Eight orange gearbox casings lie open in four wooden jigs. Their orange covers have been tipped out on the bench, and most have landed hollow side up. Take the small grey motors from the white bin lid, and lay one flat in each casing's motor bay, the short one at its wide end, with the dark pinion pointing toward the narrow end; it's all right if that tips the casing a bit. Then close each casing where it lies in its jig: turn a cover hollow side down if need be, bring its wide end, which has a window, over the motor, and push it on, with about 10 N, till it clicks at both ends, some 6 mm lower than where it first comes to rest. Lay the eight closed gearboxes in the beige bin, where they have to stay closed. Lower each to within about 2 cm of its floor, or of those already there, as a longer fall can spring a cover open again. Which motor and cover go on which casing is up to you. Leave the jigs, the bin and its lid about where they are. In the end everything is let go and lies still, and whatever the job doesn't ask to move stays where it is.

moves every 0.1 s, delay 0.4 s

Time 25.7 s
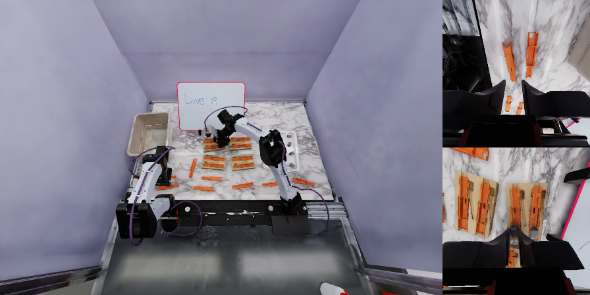C560 R494730385444582488482502598019 L427725324468595496492501600041

R510501503 L492507501502498505500
R510501503 L493505498500499505500
R510501503 L493504496499499505500
R510501503 L493504495499499505500
R510501503 L493503494499499505500
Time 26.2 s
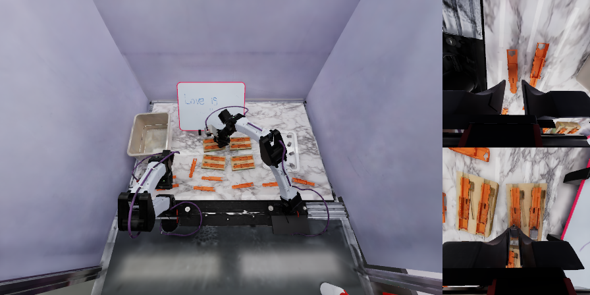C560 R494730385442581487482503598019 L425732323461592492483502599041

R510501503 L493503494499500504500
R510501503 L494503495499500504500
R510501503 L496501497
R510501503 L497500499
R510501503
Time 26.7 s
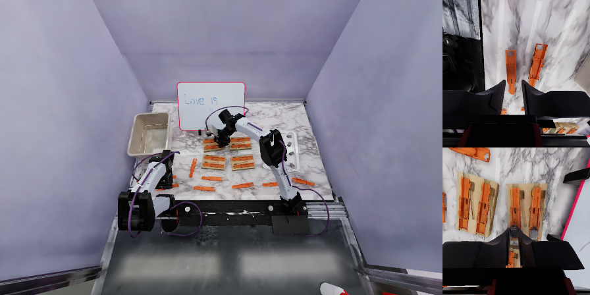C560 R494730385442580487482503598019 L424733323460591492482501598041

R510501503
R510501503
R510501503
R510501503
R507498504502501498490 L501500500499500499491
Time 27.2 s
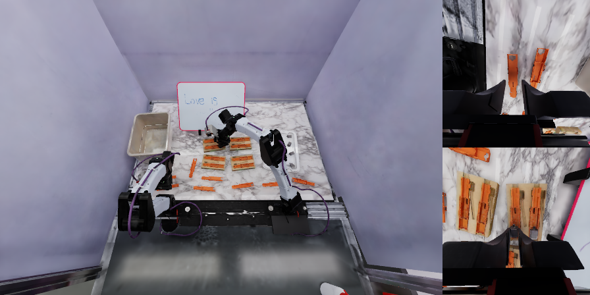C560 R494730385442580487482503598019 L423734322457590491482501598041

R504494504502501497490 L501500500499500499491
R503497505502501497490 L501500500500500499476
R504500506502501497490 L501500500500500499482
R506500507502501497490 L501500500500500499472
R507501507502501497490 L501500500500500499482
R507501507502501497490 L501495500500500499482
R508501506502501497490 L502490500500500499483
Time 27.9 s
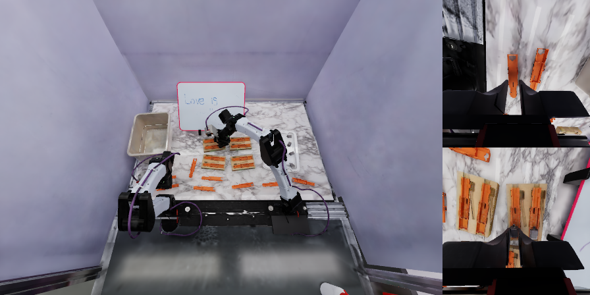C560 R494730385442580487482503598019 L423734322457590491482501598023

R509501507502501497490 L502478500
R511501507502501497490 L502466501
R512501507502501497490 L501465501
R513501506502501497490 L501471497
R512501505502501497490 L501483493496500499490
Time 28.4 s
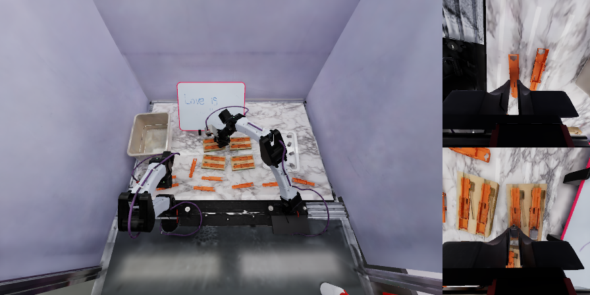C560 R494730385442580487482503598019 L423733322457590491482501598018

R512501505502501497490 L501490493496500499490
R512501505502501497490 L501494496
R511500505502502497490 L501495497
R510499504502502497490 L502495499
R510499504502502497490 L502495499
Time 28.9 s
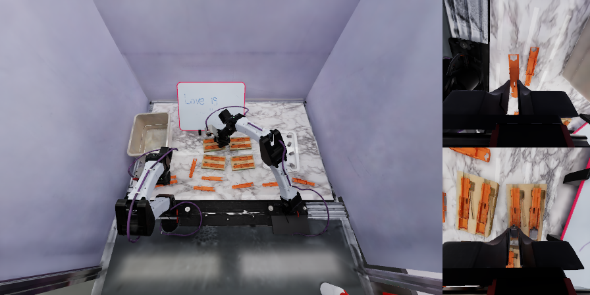C560 R495730385442580487482503598019 L423724323457590493482499598018

R510499504501501497490 L502496500
R509498503501501497490 L501498500
R507498502
R503497500
R500496499
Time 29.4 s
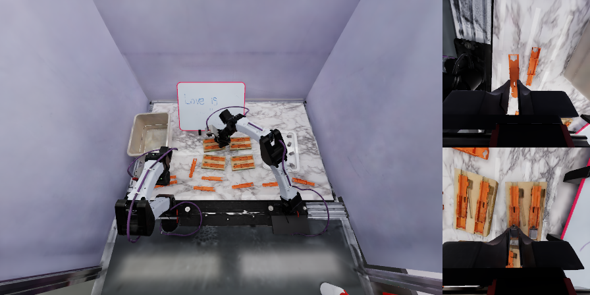C560 R495731386442580487482503598019 L423723322457590491482501598018

R500496499
R500496499
R499496499
R499496500
R499495500
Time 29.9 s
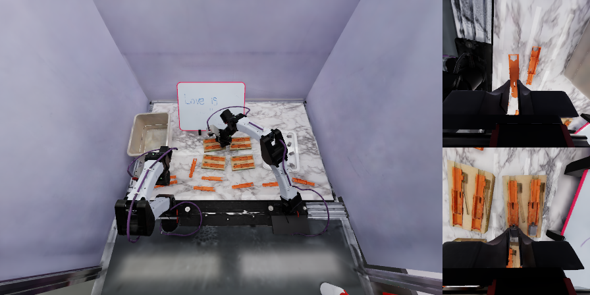C560 R498731387444582488483502598019 L423722322458590491482501598018

R499496500
R498496500
R498496501
R498496501
R499496501
R498496501
R498496501
R498497501
R498497501
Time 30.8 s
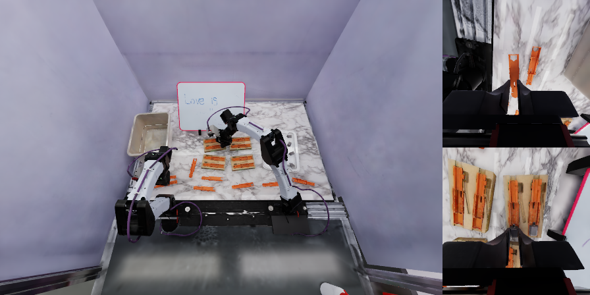C560 R498732386445582488483503598019 L423722322458590491482502598018

R498498501
R498498502501500501518 L505500506499506499490
R499498502501500501518 L510499511498512497490
R499498502501500501517 L521498525495527493490
R498498502 L532498535492540488490
R498495501 L541498545490551485490
R498491501 L546498549490558483490
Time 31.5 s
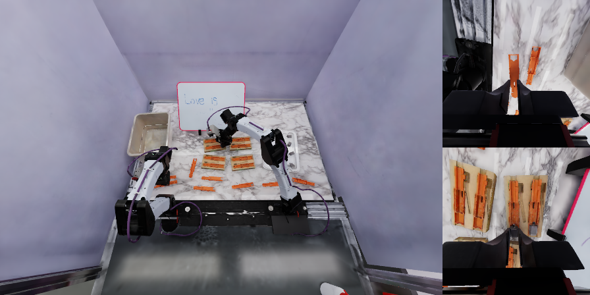C560 R498731386445582488483503598026 L423722323458590491483502599018

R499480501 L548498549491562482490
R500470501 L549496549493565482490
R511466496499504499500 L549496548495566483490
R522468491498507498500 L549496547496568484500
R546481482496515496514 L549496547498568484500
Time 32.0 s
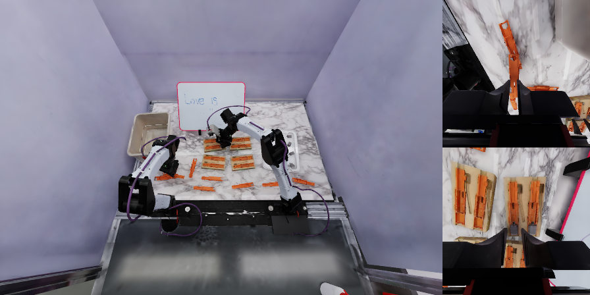C560 R498729387444582489483502598035 L434721337468595497532513594018

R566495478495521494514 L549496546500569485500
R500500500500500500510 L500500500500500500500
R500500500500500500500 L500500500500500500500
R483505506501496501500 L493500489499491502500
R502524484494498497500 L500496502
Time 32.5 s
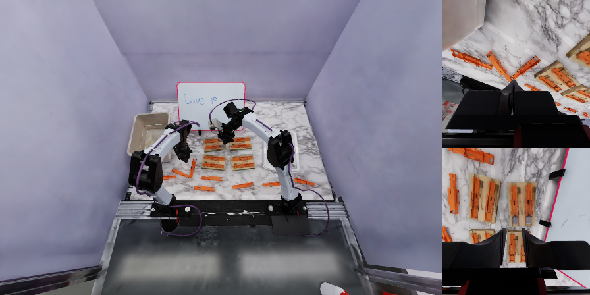C560 R504715384442581493488500599044 L450720356489599506589507544000

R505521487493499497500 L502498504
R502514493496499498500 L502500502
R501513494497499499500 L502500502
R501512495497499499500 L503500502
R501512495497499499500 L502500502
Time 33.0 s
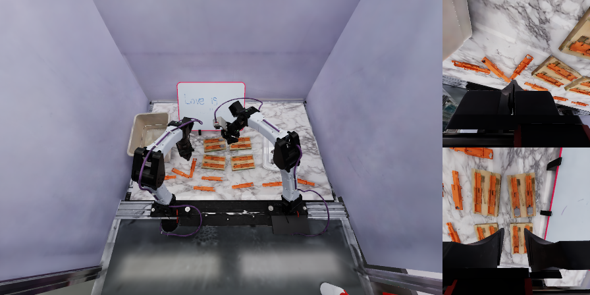C560 R507712385442582497493499600049 L451719357492600506593506537000

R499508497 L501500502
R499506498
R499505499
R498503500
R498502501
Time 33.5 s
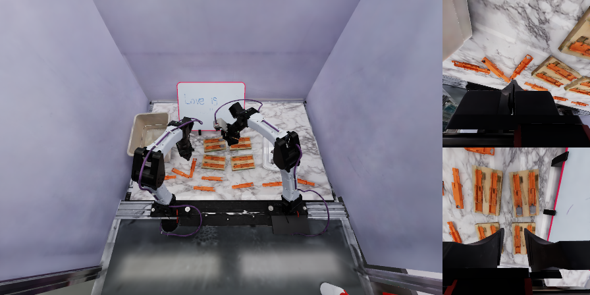C560 R508714383443582495492501600049 L451719357492599506593506537000

R498502502
R498502501
R499502501
R499502501
R499502501
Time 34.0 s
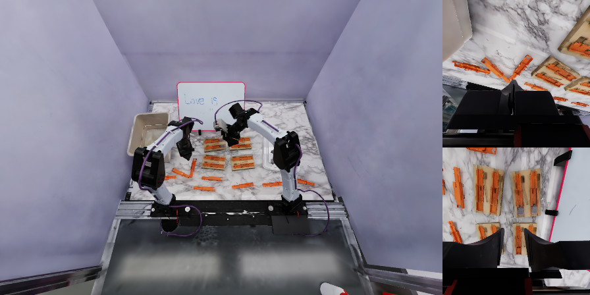C560 R508714383443582494492502600049 L451719358491599506593506537000

R500502501
R497511499498499498487 L498500495502495503540
R494519498496498497487 L496501491504491506540
R491525498495497497490 L490501481509479512533
R488525497494497497500 L483501470514469517500
R514511492496505496513 L474499466523460520500
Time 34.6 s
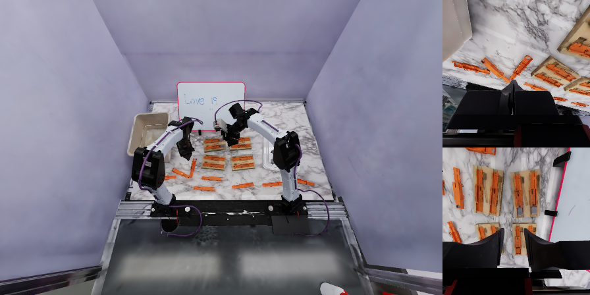C560 R508715383443582494492501600047 L452719358491599507593506537003

R541498486498514496513 L468498468530455522500
R568491479499522494510 L466503476531458520500
R582480482502528494500 L467507484530462518500
R584474491506531494500 L472512491523471513500
R584479492507532493500 L478514496516480510500
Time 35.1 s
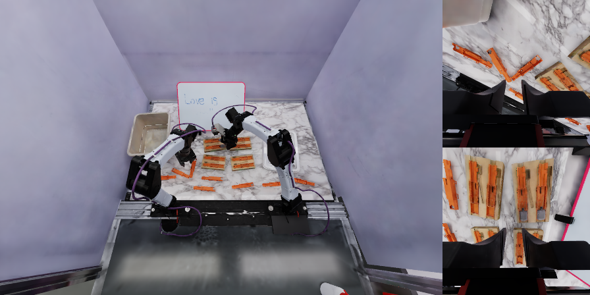C560 R507726380447584486491510599044 L449720349473595515579513560039

R585489487504532491500 L485510500511488506500
R586494483502532490500 L490506501507493504500
R587495482501532489500 L492504499504496504500
R588495480501531489500 L491504496501498504500
R589495479500530489500 L491504494500499504500
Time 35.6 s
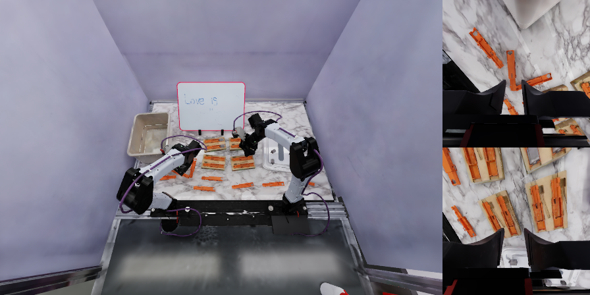C560 R534723371450587498518513598049 L443723343452584526553505585039

R590496474498530489500 L490504493499499504500
R588498470497529489500 L490504493499500504500
R586500467496527489500 L492503494499500504500
R571506469495521490500 L494500497
R558512472495516491500 L497499499
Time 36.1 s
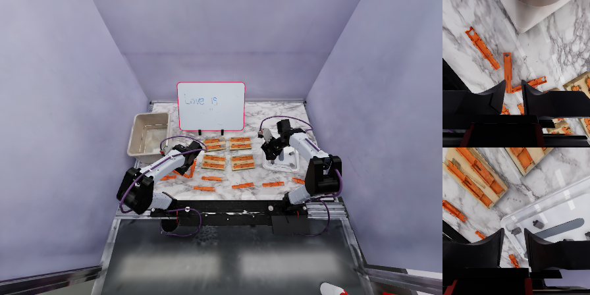C560 R570721365462590519558508581049 L443724345450581529548498588039

R536522478495508493500 L498499499
R522528483496503494500
R514527490498501495500
R511525495499500495500
R511517498500501495500
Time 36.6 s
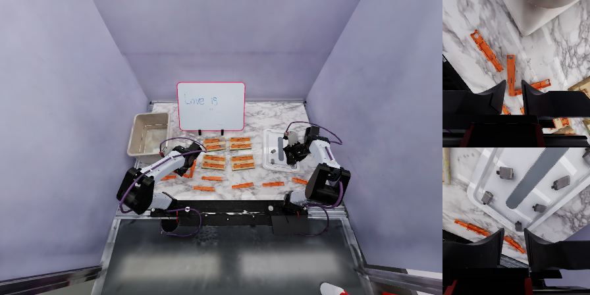C560 R598723357476593527582505557049 L441725344447580529547500588039

R510511499500501495500
R509500499500501496500
R508494497499501496500
R507483496498502496500
R506472497498502496500
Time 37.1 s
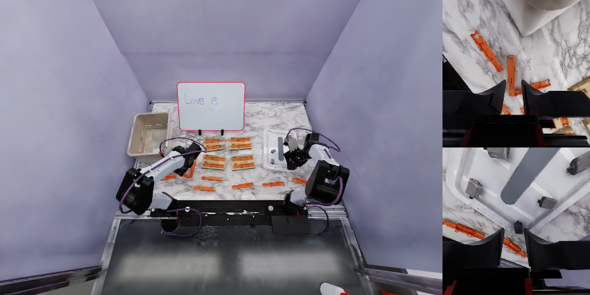C560 R600731354477594525582505557049 L440725344447580529547500588039

R505471498499502496500
R505475498499502496500
R504495493498502497500
R505511491497502497500
R506518492498502497500
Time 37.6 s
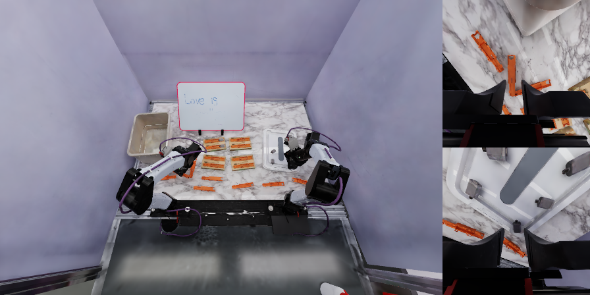C560 R601729355478594526582504557049 L440725344447580529547500588039

R507523491498502497500
R508518494498502497500
R508512497499502497500
R508506499499502497500
R507504497499502497500
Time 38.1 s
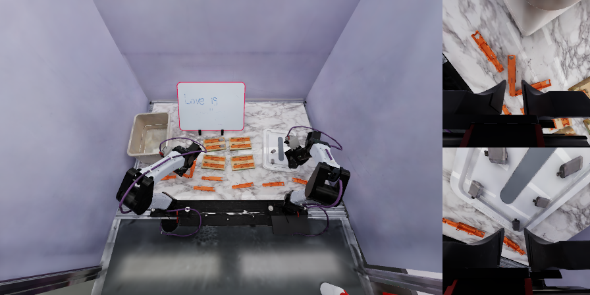C560 R600728354478594526582503557049 L440725344447580529547500588039

R506503495498501497500
R506503494498501497500
R505503494498501497500
R505503494498501497500
R504501496498501498500
